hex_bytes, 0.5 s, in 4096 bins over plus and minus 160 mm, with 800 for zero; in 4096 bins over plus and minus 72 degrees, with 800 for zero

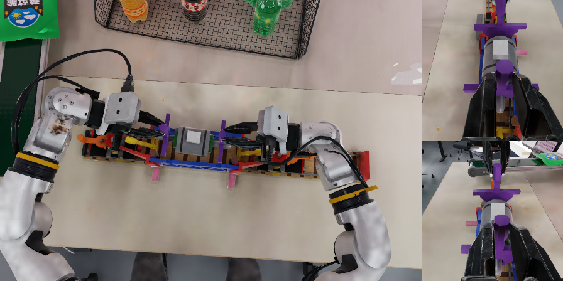R 31 667 190, -96 26 9, 10 2 100, 14. L -96 666 203, 86 51 -7, -9 1 -100, 14. Camera 850, 0 97 26, 100 0 0

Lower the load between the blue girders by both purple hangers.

8027FD7FA800800800FFF7F98018037FF8047FFFFF
